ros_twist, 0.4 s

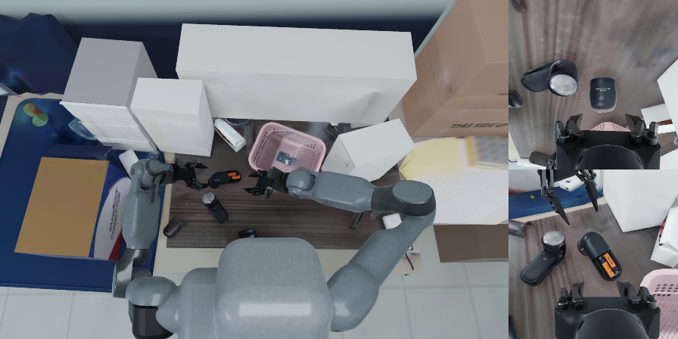R 441 5 95, 22 61 -76, 94 -35 0, 59. L 464 164 116, 17 -61 -77, 96 26 0, 77. Camera 56 -16 1384, 32 -1 -95, -1 -100 0

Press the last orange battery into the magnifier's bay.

finished: true
